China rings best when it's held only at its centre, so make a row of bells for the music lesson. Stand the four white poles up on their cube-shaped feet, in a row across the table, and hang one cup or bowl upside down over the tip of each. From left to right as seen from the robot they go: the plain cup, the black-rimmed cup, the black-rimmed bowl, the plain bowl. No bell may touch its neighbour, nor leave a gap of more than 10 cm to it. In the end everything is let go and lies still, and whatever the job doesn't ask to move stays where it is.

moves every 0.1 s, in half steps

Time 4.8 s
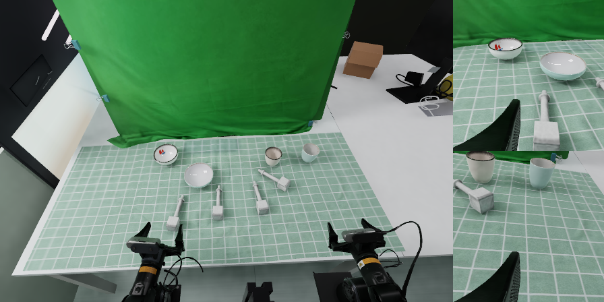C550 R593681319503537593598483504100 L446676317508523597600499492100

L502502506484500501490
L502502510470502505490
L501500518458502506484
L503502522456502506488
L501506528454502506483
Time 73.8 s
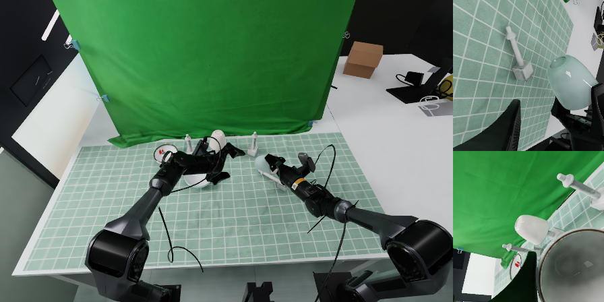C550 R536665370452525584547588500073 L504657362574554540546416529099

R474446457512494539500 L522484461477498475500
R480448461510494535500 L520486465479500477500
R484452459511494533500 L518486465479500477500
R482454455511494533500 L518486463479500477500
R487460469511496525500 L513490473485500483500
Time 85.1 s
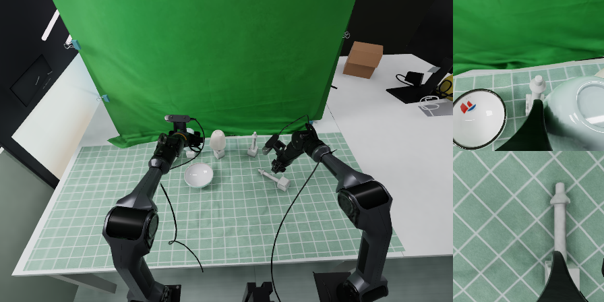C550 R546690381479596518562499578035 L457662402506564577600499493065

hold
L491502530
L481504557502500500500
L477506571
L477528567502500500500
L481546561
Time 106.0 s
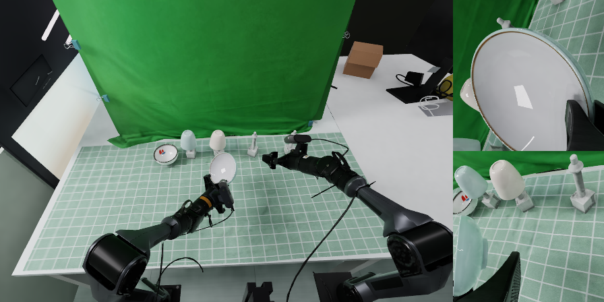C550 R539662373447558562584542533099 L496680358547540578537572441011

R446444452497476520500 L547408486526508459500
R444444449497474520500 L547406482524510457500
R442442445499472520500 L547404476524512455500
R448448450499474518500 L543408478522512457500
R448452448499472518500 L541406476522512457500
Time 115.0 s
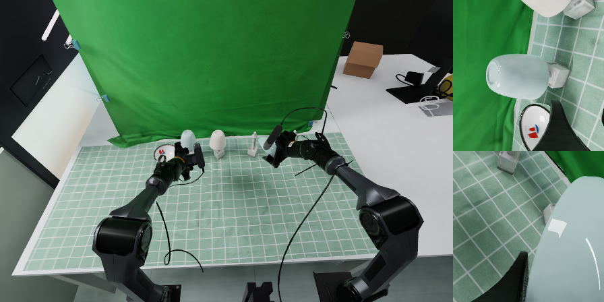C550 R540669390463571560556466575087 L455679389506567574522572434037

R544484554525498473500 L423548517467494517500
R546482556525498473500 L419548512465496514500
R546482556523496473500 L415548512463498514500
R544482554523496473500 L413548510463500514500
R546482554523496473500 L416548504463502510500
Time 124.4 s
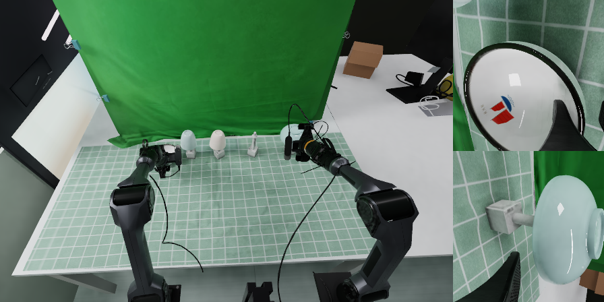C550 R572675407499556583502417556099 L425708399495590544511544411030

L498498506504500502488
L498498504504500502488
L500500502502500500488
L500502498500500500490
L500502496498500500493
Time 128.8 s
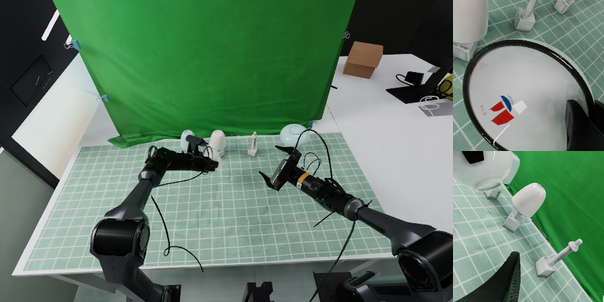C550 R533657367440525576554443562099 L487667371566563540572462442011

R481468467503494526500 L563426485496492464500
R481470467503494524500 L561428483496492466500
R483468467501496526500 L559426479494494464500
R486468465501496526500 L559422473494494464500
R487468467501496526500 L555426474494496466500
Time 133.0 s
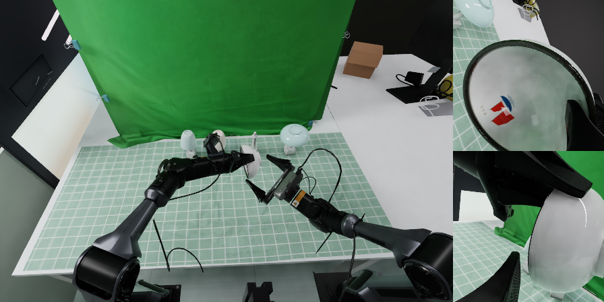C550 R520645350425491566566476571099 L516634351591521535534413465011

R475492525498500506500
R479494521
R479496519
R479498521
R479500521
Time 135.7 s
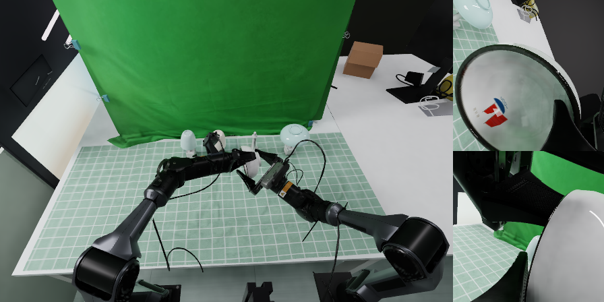C550 R512645357425492566566479572087 L515632351591521536534412465032

R500488498 L447500482
R502488498 L425508477496494502500
R502492500 L417520476492488502500
R502494500 L437528483490490504500
R499500516504504492500 L438544489488486503500
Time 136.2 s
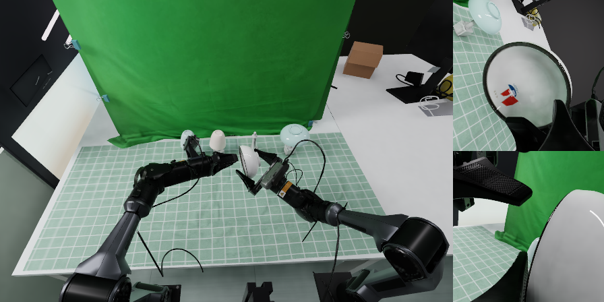C550 R511645357425491566566479572087 L501631348589521541536412467032

R497504532507506482500 L434556493486480503500
R496508546509510474500 L426562493484476503500
R495518560510512466500 L450548496488484503500
R495524568510512458500 L476534497492492502500
R497528572510512454500 L494524498492498502500
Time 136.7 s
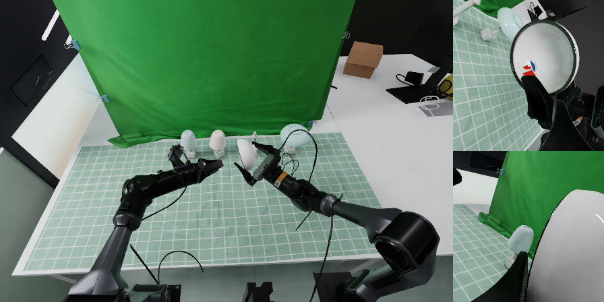C550 R511647367429501571565463566087 L491636347583524550540411476032

R499530570510512452500 L498522498494500502500
R501530568508510450500 L498522498494500502500
R505530568508510450500 L498522498494500502500
R509528568508508450500 L498518498
R511528569508508450500 L500512500
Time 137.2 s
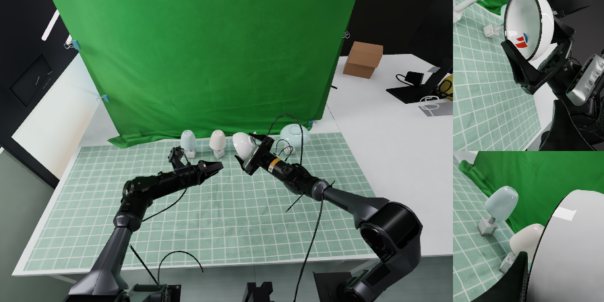C550 R511653381437519576554440560087 L491638346583525549540411478032

R513526567506506450500 L500508502
R515526567506506450500 L500504502
R519524567506506450500 L500504502
R521524567506504448500 L500504502
R525522565504504448500
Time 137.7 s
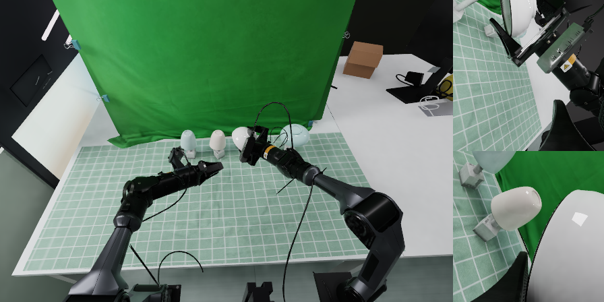C550 R514659395449536578532423556087 L491638346583525549540411478032

R529522565504504450500
R533522564502502450500
R535522560502502450500
R526514539500502466500
R525514533497502472500
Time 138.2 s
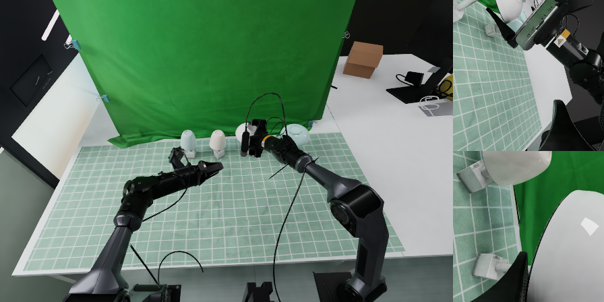C550 R519664406463549579508417555087 L491639346583526549540411478032

R525512531499500470500
R527510531499500470500
R523508523499502478500
R521506519499502482500
R519504515499500482500
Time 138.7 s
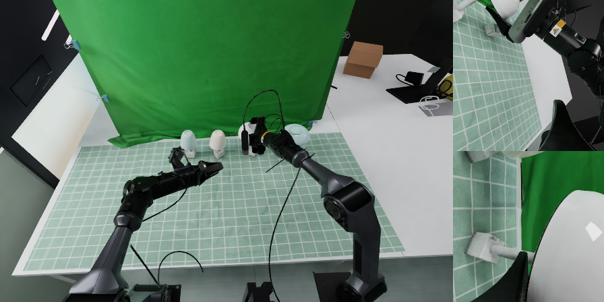C550 R522667411470555578495418556087 L491639346583526549540411478032

R519504515499500482500
R521502515499500482500
R519504515499502484500
R519504515499502484500
R518502511499502486500
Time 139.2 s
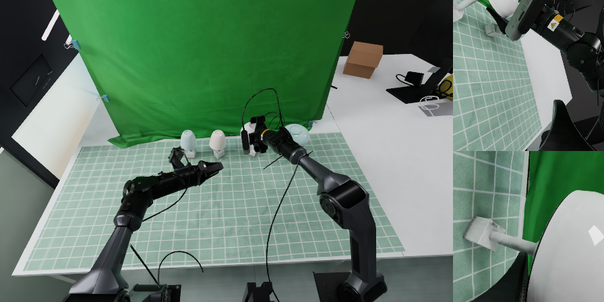C550 R524669413476559577486420558087 L491639346583526549540411478032

R516498507500500490500
R512494505
R510492504
R508492504
R508492504
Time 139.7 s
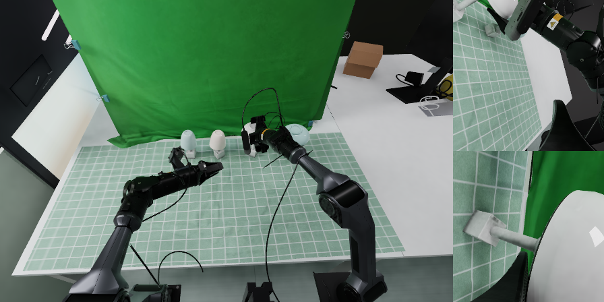C550 R525669414477560577484420558087 L491639346583526549540411478032

R508494504
R506496502
R504498500
hold
hold
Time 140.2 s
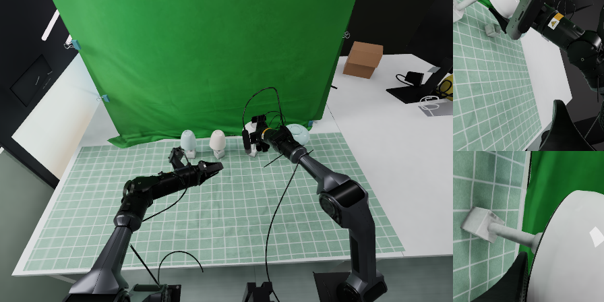C550 R526669414478560577483420558087 L491639346583526549540411478032

hold
R499522512
R499542520504500498500
R499552526
R497552526
R497540516502502502500
R497532512
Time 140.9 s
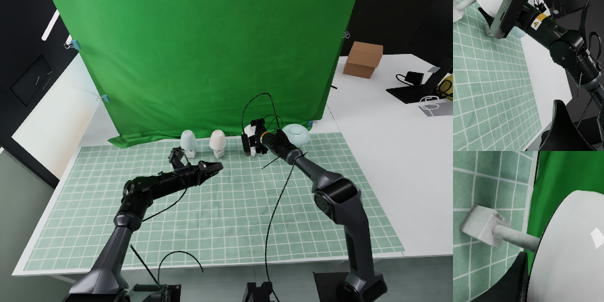C550 R526677418479559578481419556087 L491639346583526549540411478032

R498526510
R496526508
R498528506500500502500
R498526504
R500526504
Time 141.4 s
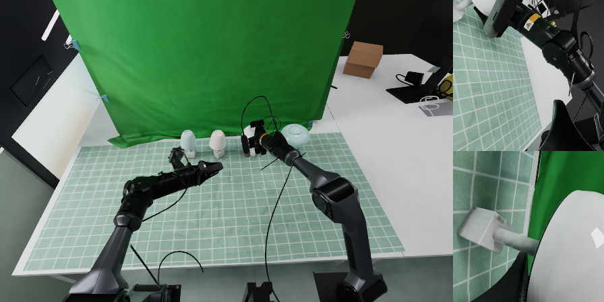C550 R526680420479557579482418554087 L491639346583526549540411478032

R500528502
R500528502
R500524500
R498518498
R498514498
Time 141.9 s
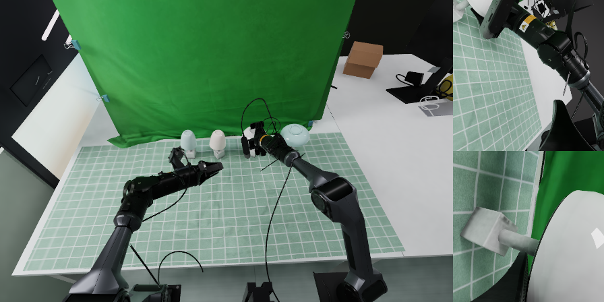C550 R526682420479557579482418554087 L491639346583526549540411478032

R498512498
R498512498
R498512498
R498510498
R500508498
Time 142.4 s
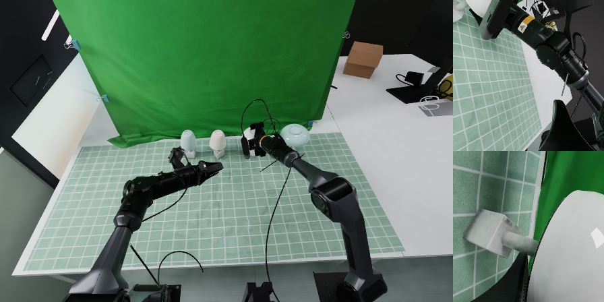C550 R526683420479558579482418555087 L491639346583526549540411478032

hold
hold
hold
hold
R500502500500500500514
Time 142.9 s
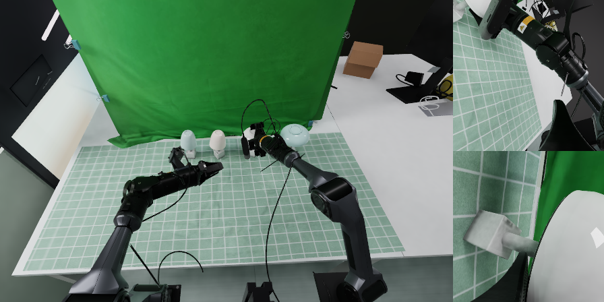C550 R526684420479557579483418555087 L491639346583526549540411478032

R500502500500500500514
R500502500500500498509
R502504498
R502504498
R500504498
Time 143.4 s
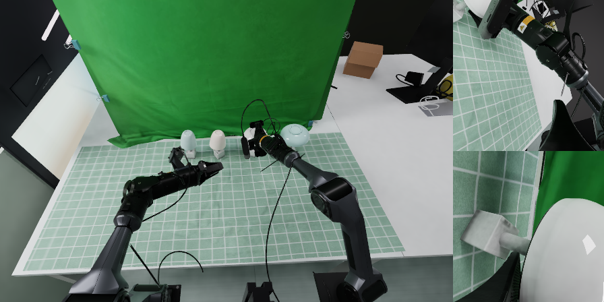C550 R526683421478557580482418554099 L491639346583526549540411478032

R500504498
R500504498
R500504498
hold
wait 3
R503492482
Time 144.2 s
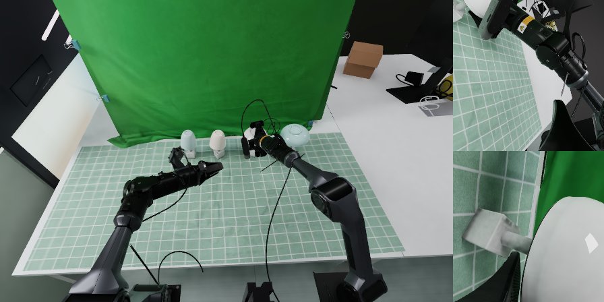C550 R526684420479557579482418555099 L491639346583526549540411478032

R508482466
R514466447
R517452437500500502500
R508460452
R518462453
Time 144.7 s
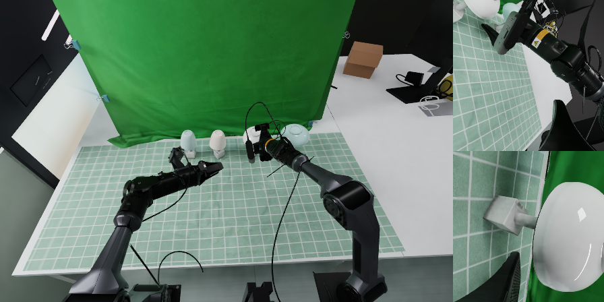C550 R531678410481559578482419556099 L491639346583526549540411478032

R530466447500500502500
R528472453
R538472456500504500500
R546476460
R552480460500506500500
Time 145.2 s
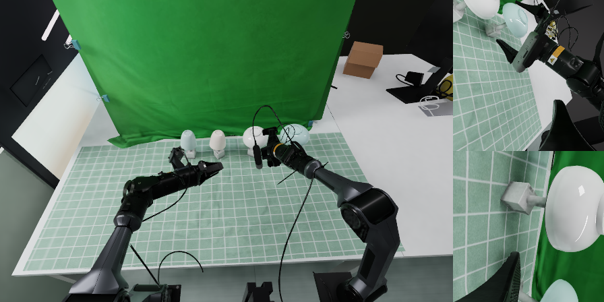C550 R536674400482560578482420558099 L491639346583526549540411478032

R539486478
R531486483
R529488483500504500500
R529490483
R525490485
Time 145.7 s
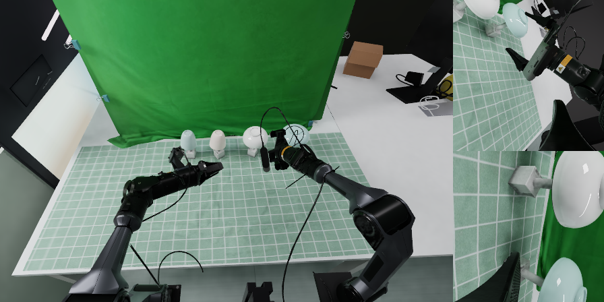C550 R544672395484561578484421559099 L491639346583526549540411478032

R523492487
R521492489500502500500
R518492491
R518494493
R518494491500502500500
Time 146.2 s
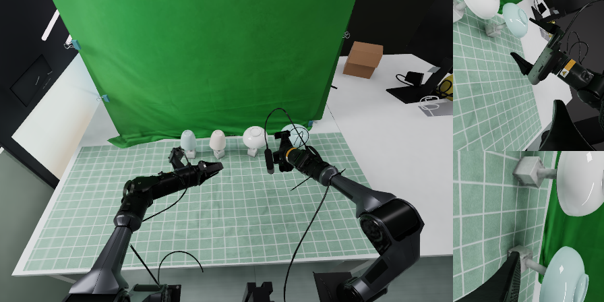C550 R547671392486561578483421559099 L491639346583526549540411478032

R514496495
R508494498
R506496500
R504498502
R504498502
R504496502
R504498500
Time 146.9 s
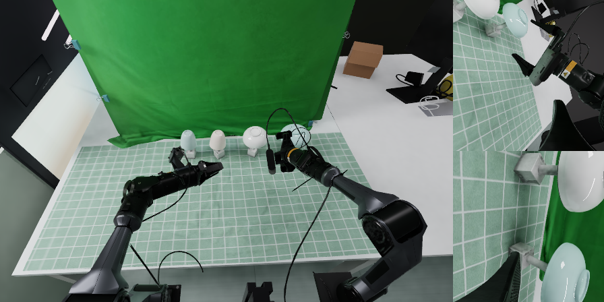C550 R548671391486561578484421559099 L491639346583526549540411478032

hold
hold
hold
hold
hold
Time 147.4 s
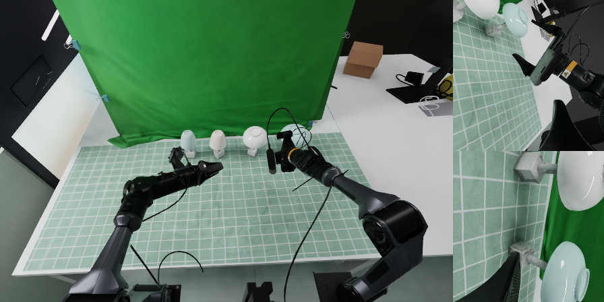C550 R549670391486561578484421559099 L491639346583526549540411478032

hold
hold
hold
hold
hold
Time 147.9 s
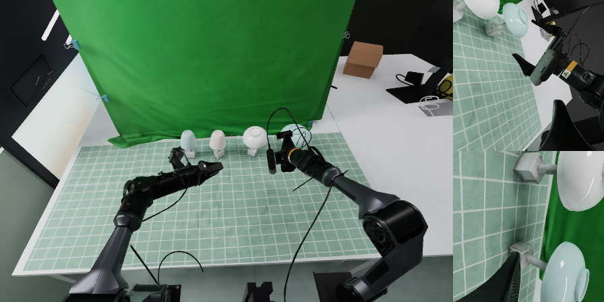C550 R549670391486561578484421559099 L491639346583526549540411478032

hold
hold
hold
hold
hold
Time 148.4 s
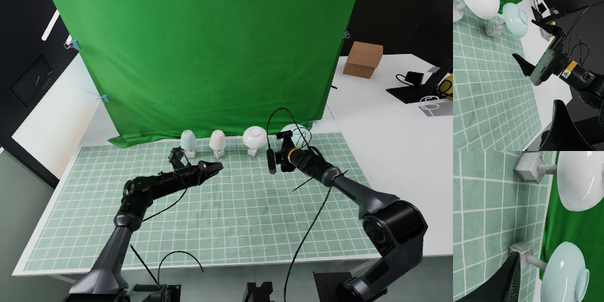C550 R549670391486561578484421559099 L491639346583526549540411478032

done
